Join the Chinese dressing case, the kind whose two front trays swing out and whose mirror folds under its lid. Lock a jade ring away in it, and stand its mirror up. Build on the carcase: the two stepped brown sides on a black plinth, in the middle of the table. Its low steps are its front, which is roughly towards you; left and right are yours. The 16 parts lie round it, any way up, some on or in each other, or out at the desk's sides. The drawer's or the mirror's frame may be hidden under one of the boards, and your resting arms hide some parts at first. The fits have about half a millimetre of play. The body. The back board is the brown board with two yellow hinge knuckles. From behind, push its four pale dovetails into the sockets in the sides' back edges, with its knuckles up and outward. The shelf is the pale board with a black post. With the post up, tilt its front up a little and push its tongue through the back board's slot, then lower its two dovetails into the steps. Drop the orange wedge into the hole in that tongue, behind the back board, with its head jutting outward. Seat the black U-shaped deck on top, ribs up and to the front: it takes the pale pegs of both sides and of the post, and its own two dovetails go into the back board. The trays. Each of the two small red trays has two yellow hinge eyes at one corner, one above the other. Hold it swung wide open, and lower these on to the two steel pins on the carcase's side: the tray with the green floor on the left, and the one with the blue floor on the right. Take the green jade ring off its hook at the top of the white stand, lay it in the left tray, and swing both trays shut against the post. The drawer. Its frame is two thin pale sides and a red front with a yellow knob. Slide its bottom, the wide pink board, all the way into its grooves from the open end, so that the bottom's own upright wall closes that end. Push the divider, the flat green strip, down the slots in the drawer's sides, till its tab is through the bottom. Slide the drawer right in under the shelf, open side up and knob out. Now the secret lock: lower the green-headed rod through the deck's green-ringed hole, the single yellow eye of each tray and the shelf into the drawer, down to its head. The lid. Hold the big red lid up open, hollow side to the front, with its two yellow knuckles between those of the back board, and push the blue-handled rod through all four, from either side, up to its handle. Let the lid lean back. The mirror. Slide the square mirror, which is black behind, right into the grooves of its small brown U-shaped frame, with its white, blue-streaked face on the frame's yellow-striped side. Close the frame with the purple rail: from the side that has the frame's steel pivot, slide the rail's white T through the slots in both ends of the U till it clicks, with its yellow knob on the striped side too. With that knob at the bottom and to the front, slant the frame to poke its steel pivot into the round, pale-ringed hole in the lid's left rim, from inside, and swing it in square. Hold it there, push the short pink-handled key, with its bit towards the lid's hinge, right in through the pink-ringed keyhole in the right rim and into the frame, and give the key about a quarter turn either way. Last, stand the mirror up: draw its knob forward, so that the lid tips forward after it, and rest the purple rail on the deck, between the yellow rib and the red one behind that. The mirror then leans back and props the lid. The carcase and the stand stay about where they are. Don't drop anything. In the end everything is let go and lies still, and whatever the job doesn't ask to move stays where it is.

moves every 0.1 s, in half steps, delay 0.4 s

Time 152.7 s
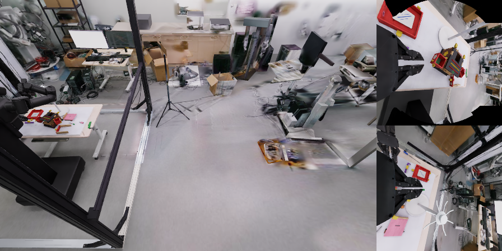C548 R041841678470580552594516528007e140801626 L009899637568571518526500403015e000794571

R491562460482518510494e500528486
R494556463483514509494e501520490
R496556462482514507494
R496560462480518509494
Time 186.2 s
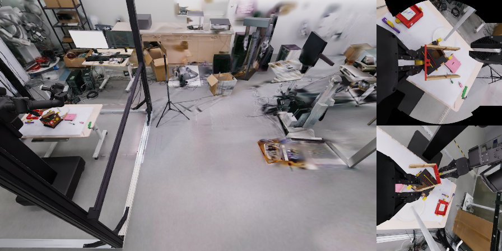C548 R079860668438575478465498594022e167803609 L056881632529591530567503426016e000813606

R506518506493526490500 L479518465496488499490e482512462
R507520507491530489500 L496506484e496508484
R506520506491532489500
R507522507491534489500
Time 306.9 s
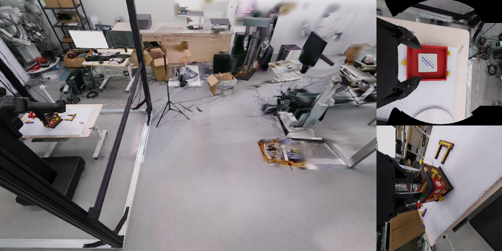C548 R069889637457575550425501434033e174809595 L000921687499596527600499506088e000820605

R538494549503484494511
R544510544496474493510
R540508542499486493507
R534516539500486494514
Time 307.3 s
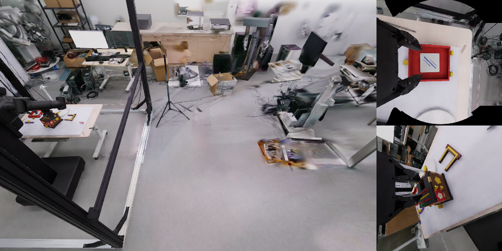C548 R077886646453578542437503422044e179800596 L000922686499596527600499506083e000821604

R537532534497476494512
R537528537500484494509
R528534531499486496515
R528548528496482496513
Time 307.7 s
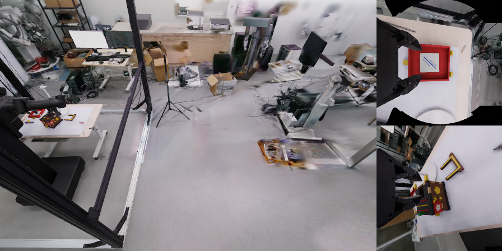C548 R083889652450580533448503415054e179797597 L000922686499596527600499506083e000821604

R534550531497484494509
R530552530497484494515e482524513
R530556530497482494512e476528516
R530558530497484497509
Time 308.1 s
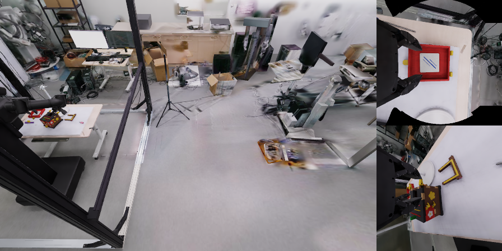C548 R090896659449582525460504408071e177798599 L000922686499596527600499506083e000821604

R531558531497484497515
R534562528497482494512
R530558524497484494510
R520538514497492497500
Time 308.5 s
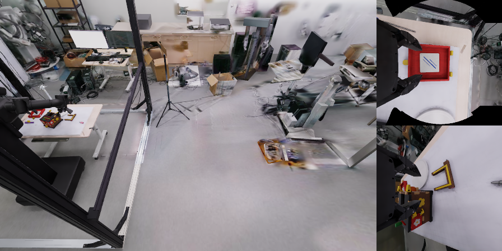C548 R096906665448584518473503404084e173802603 L000922686499596527600499506083e000821604

R516532513497492497512
R514530514497490497511
R516528513499492496509
R513524510500494497500
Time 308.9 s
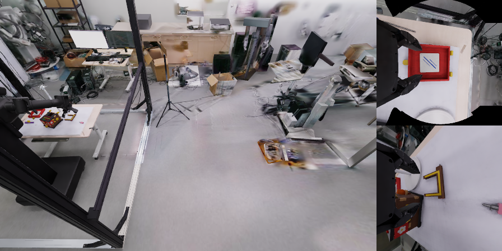C548 R101916670449585511483502402096e167807607 L000922686499596527600499506083e000821604

R509520506499494499500
R507518504
R507516504499496499500
R507514504
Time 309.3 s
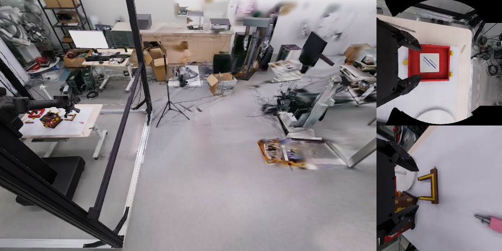C548 R104921673450586507489502401108e162810610 L000922686499596527600499506083e000821604

R507514504499496499500
R506514503
R501508501
R501504499
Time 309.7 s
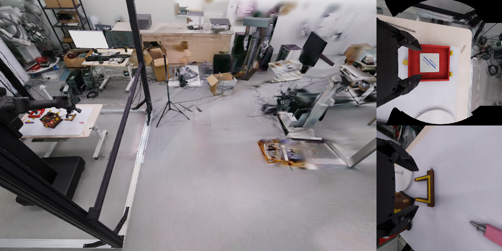C548 R105924674450586505492501400108e159812611 L000922686499596527600499506083e000821604

hold
hold
hold
hold
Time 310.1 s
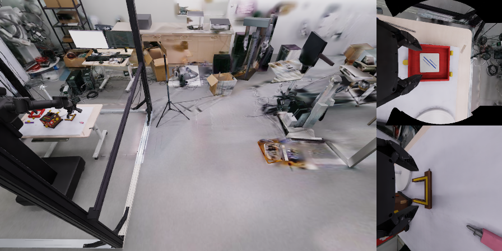C548 R106926675450587504493501400108e157813612 L000922686499596527600499506083e000821604

L500506503
L500514506
L501518504
L503518506
L500516506
L503514506499498501500
L501512504
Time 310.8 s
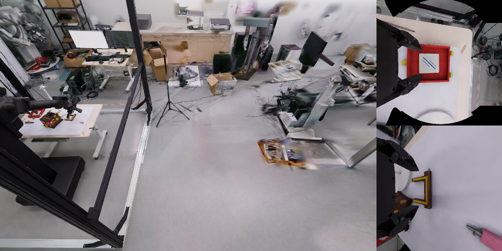C548 R106926674450587504493500400108e157813612 L000925687499596527600499506083e000821605

L503512506
L500512506
L501510504
L501506501
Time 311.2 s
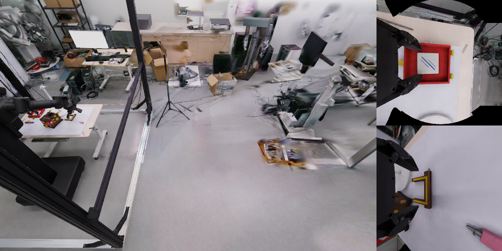C548 R106926674450587504493500400108e157813612 L000928688499597526600500506083e000822606

hold
hold
hold
L500500500500500500460
